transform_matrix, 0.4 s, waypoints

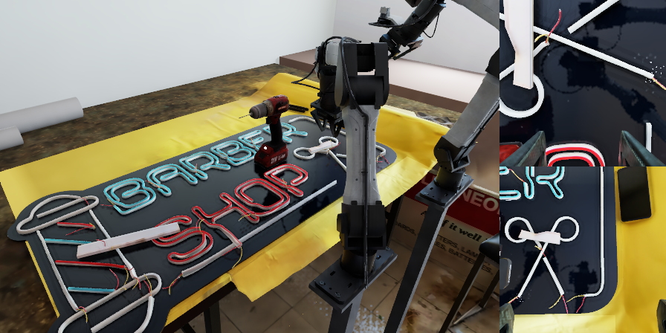R 277 -267 331, 51 0 -86, 0 -100 0, 98. L 322 -82 133, 0 -19 -98, -100 9 -2, 50. Camera -219 720 571, 64 -56 -52, -66 -75 0
right matrix: 0.860 0.005 0.511 0.277 0.005 -1.000 0.000 -0.267 0.511 0.003 -0.860 0.331; gripper: 0.098
left matrix: -0.093 -0.996 0.005 0.322 -0.977 0.090 -0.194 -0.082 0.193 -0.023 -0.981 0.133; gripper: 0.050

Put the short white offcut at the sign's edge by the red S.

left matrix: -0.114 -0.993 -0.025 0.390 -0.973 0.117 -0.199 -0.110 0.201 0.001 -0.980 0.085
